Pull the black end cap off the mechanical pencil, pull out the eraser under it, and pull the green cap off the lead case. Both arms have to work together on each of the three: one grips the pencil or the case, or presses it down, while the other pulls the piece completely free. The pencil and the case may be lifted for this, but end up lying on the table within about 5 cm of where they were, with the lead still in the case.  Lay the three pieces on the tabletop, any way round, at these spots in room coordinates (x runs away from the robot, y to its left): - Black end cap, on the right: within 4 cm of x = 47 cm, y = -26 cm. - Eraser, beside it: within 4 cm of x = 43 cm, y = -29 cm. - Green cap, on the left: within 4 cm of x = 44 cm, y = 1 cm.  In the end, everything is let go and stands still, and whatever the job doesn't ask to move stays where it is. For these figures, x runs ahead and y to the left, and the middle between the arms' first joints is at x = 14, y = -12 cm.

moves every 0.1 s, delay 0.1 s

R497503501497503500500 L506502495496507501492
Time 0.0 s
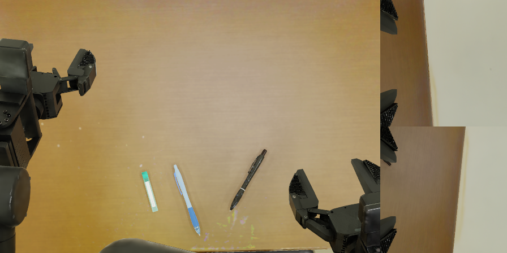C579 R556719278483558580598501519082e576648149 L443719330510559580599498489082e432680197

R494506502495506499500 L512504490492514502492
R490504504495507499492e503512510 L518502487492517503485
R489504504495507500492e507513512 L522503485493517503488
R488505504495507500488 L525505482493517503484e468490513
R488505504494507500491 L524505482494518503489e469489514
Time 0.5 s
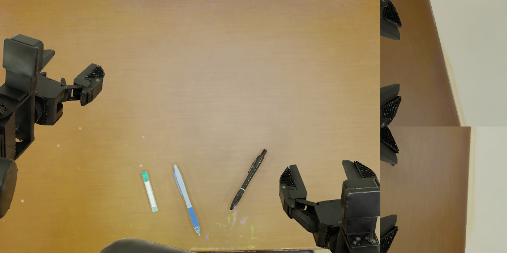C579 R554723279494566575600500508076e575653153 L452722323527569567594498465067e421677202

R489505504494507501491e496518515 L524505482495519504485
R491503505495507501494e499517516 L524507481495518504489
R491505504495506500492 L524507481496518504485
R489505504494507500494 L524507481497519503489
R489506503494507501492e486517518 L524507481498519503485
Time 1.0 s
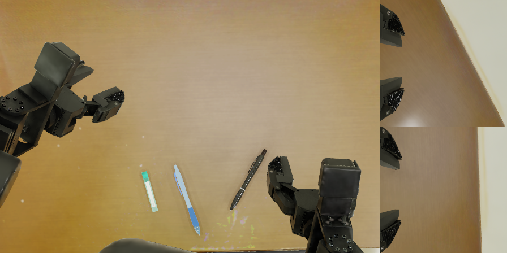C579 R549727279505575566600500492062e568662161 L466725312543577547575498434045e407671210

R490506504495507502494e491516518 L522508481498519503489
R494508503494507500492 L523508481499519503485
R491507503494507501494 L522508482500519503489
R490507504494507502491 L524508480500520501485
R493508504494507501494e505514523 L523508481500519501489
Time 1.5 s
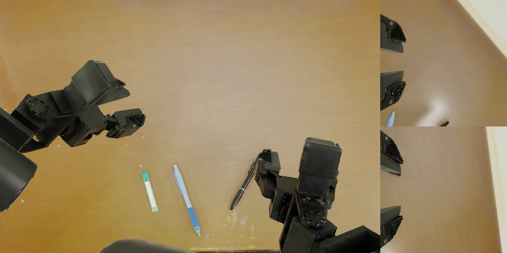C579 R545730280511581557598501480053e561669168 L477728303553579531551499414028e400666216

R494508504494507501492 L522509481500519501485
R494508503494507501494 L523508481500519500489
R492508503494507502491e502510520 L521509481501519499488
R493508504494507502494e504509520 L522508481501519498492
R493509503494507502494 L521510481500519498489
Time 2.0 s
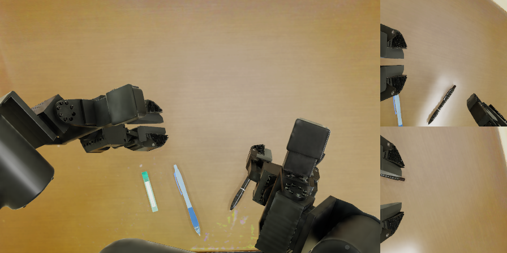C579 R541734281516588545594500467042e561675178 L489732293561578512519500402008e399663223

R493509503494507502500 L522509482500519497494
R492509502494507503500e503507517 L523509481500518497500
R493508503495507503500e505506517 L523509481500518496500
R493509503495506503500 L523509481500519495500
R492509502494506503500 L522511482499518495500
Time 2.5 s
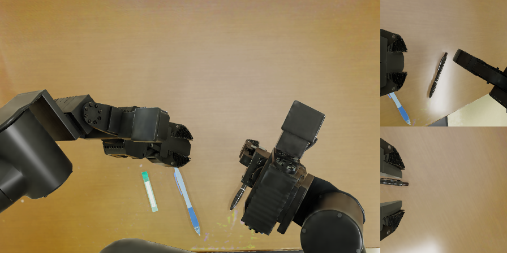C579 R537739282516593532589500454037e562678187 L502737282567573487481500402000e404664230

R496506502496505502500e508503512 L513507490499510498500
R497505502498503501500e514502510 L511506492499509498500
R497506501 L513506490499511497500
R495506501498501501500 L514507489499511496500
R497503501 L508504494500506498500
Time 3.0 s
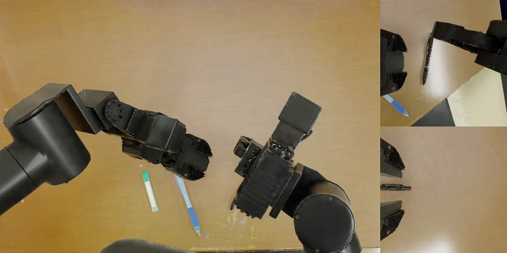C579 R535742282516595527586500449037e564679192 L510740276567568472462500408000e410666235

R498502501e519501508 L506504496499504499500
R499503501e525500509 L507503495499506498500
R499503501 L507503494499506498500
R497502500 L506503496499504499500
R498503500e513499506 L506503496499504499500
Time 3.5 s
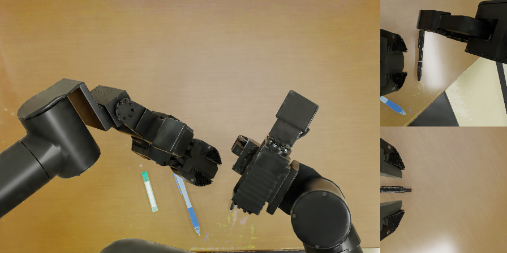C579 R535743282515595526586500449037e569680195 L512742274567566466455500411000e415668238

R498503500e516499508 L506503496500505498500
R499502500 L505503496500505498500
R498501500 L503502497499503499500
L502501499
Re506499503
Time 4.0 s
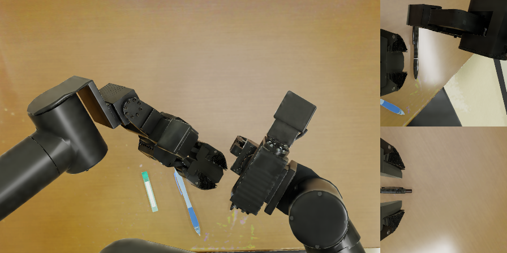C579 R534744282515595526586500449037e572679197 L515743272566564461449500414000e418668240

Re506499503
hold
hold
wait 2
R502504501500500500495 L507502495
R503508503500500500495 L515504490
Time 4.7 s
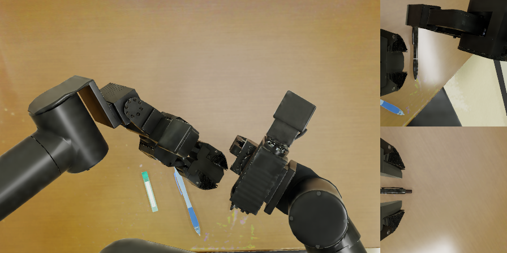C579 R534744283515595526586500449037e574679198 L515743272566564461449500414000e419669240

R504510504500501500491 L520506486
R505510504501501500493 L522507484
R505510503501500500491e512498507 L519511486
R504510502500500499494e513498509 L514512488
R501507502 L507510492
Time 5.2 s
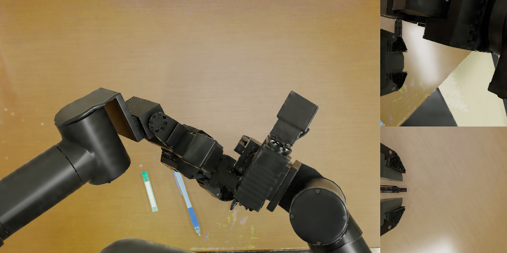C579 R536750284516595526586500448025e576679200 L525747266566564461449500414000e424671239

R499507501 L503508496
R502509501 L501508499
R502506501 L500506499
R501504501 L499505500
R500504501e507499505 L498506501
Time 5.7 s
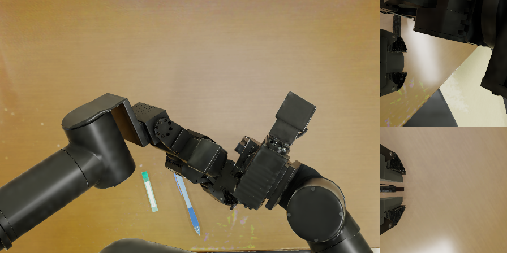C579 R536752284516595526586500449024e577679201 L526750265566564461449500414000e426672239

R500504501e508499506 L496507502
R500502501 L494508503
L492510503
L492512504
L492511504501499503500
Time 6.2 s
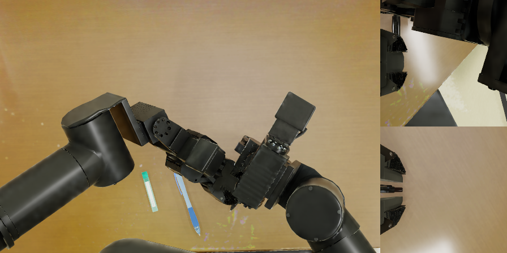C579 R537754285516595526586500449024e579679203 L526750265567562460448501415000e427672239

L491511503501499504500
L491511503501499504500
L491511503501499504500
L491511502500499504500
L491511502500499503500
L490511502500499503500
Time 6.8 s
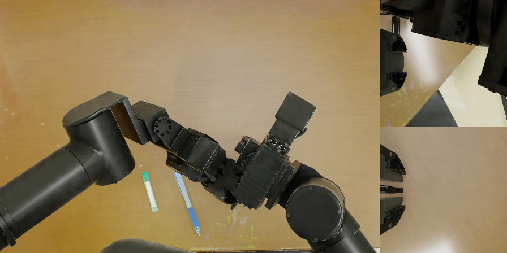C579 R536754285516595527586500449024e579679203 L526750266567562460447502415000e428672240

L490511503500498504500
L491511502500498504500
L491511502501498504500
R500500500500500500477 L490511502501499503500
R500500500500500500477 L490511502500499503500
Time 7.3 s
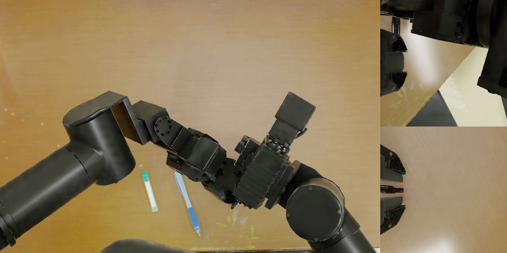C579 R536754285516595527586500449020e579679203 L527750266567563460447502415000e428672240

R500500500500500500485 L490511502500499503500
R500500500500500500495 L491511501500498504500
R500500500500500500495 L491511501500498504500
R500500500500500500495 L491511501500499503500
R501500502 L490511501500499503500
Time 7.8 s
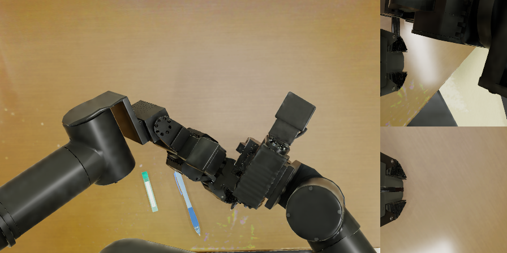C579 R536754285516595527586500449007e579679203 L526750266567563460448502415000e428672240

R502500504 L490511501500499504500
R505500507 L491511501500499504500
R507500509 L491511501500499503500
R509500511 L491511501500499503500
R509500510 L490511500500499504500
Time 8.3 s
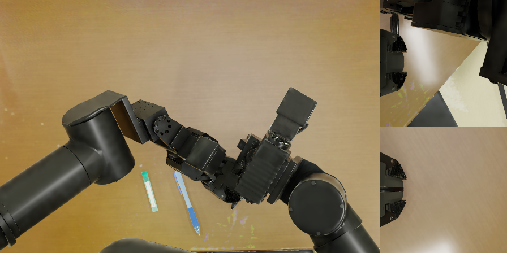C579 R538754288515595527586500449007e580679205 L527750266567562460447502415000e428672240

R507500507 L490511500500499504500
R505496505e507498506 L491511500500499503500
R505491504e508498506 L491511500500499503500
R502492503 L490511500500499504500
R499496502 L490511500500499504500
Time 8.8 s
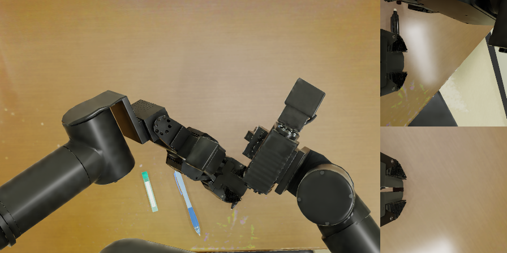C579 R540752290516595526586500448007e582678207 L526750266567563460447502415000e428672240

L491511500500499503500
L491511500500499503500
L490511500500499503500
L490511500500499504500
L491511500500499504500
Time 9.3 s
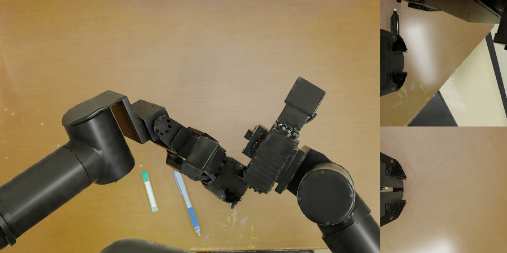C579 R540751290516595527586500448007e582678207 L526750266567563460447502415000e428672240

L491511500500499503500
L490511500500499503500
L490511500500499503500
R496493503 L491511500500499504500
R493487506 L491511500500499504500
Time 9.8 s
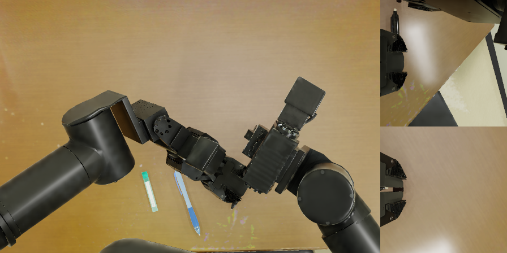C579 R540751290516595526586500448007e581678208 L526750266567563460447502415000e428672240

R487489511 L491511500500499503500
R486495512 L490511500500499503500
R491499508 L490511500500499504500
R496505505 L491511500500499504500
R497510504e502499508 L491511500500499503500
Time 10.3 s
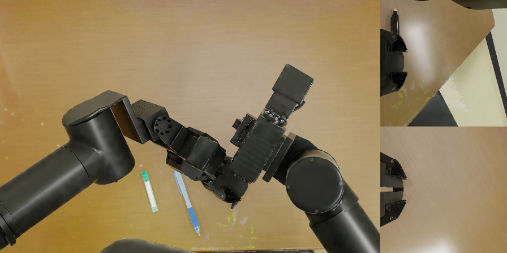C579 R534748294516595527586500449007e578679212 L526750266567563460447502415000e428672240

R496510503e503499509 L490511500500499503500
R498508503 L490511500500499503500
R499507502 L491511500500499504500
R500507501 L491511500500499504500
R500508501 L491511500500499503500
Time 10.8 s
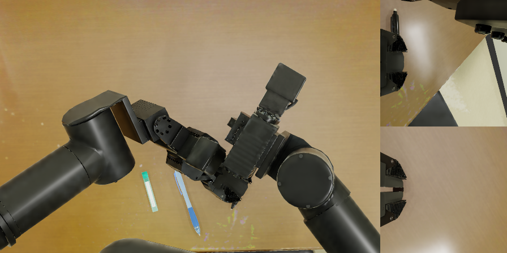C579 R533751296516595527586500449007e577679215 L526750266567563460447502415000e428672240

R500508501 L490511500500499503500
R501505501e505498505 L490511500500499503500
R501502500e506498504 L491511500500499504500
L491511500500499504500
L491511500500499503500
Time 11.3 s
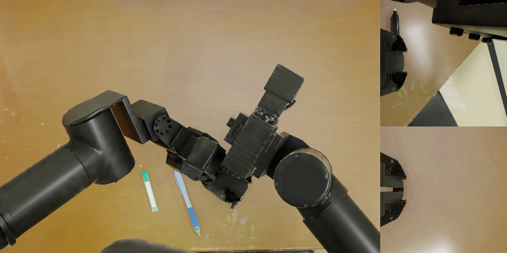C579 R532754296516595527586500449007e578679216 L526750266567563460447502415000e428672240

L490511500500499503500
L490511500500499503500
L491511500500498504500
L491511500500498504500
L491511500500499503500
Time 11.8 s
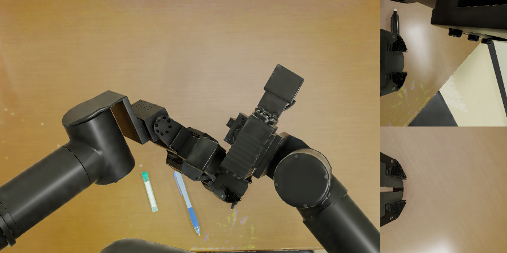C579 R532754296516595527586500449007e578679216 L526750266567563460448502415000e428672240

R501501500500500500514 L490511500500499503500
R501500500500500500512 L490511500499499503500
R501494499500500500509 L491511500499499503500
R500487499 L491511500500499504500
R501481495 L490511500500499504500
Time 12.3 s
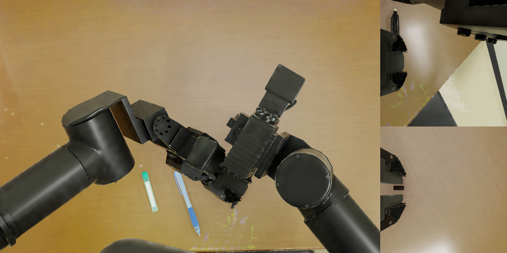C579 R533752296516595526586500449017e579679215 L526750266567562460448502415000e428672240

R504479491 L490511500500499504500
R507487484 L490511500500499503500
R507495482500501501500 L490511500500499503500
R505499486 L490511500500499503500
R503504492 L490511500500499504500
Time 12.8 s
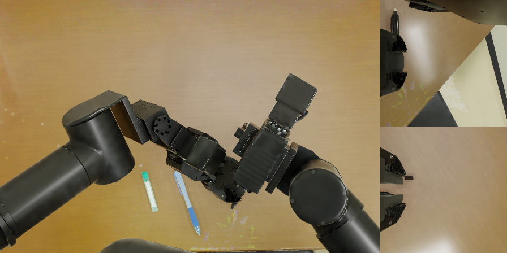C579 R536747289516595526586500448017e583678211 L527750266567563460448502415000e428672240

R503509495 L490511500500499504500
R503511494 L491511500500499503500
R502509495 L491511500500499503500
R501505496 L490511500500499503500
R501505498 L490511500500499504500
